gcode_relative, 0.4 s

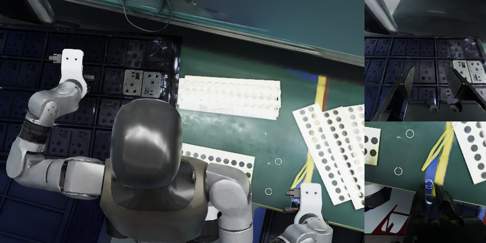R -2 -343 22, 50 0 -87, -1 -100 -1, 15. L 314 215 99, 71 -3 -70, -4 -100 0, 57. Camera -133 -55 1151, 29 1 -96, 4 -100 0

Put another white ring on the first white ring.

T1 G91 G1 X2.3 Y0.0 Z-2.3 A0.3 B-0.3 C0.0 S9.1
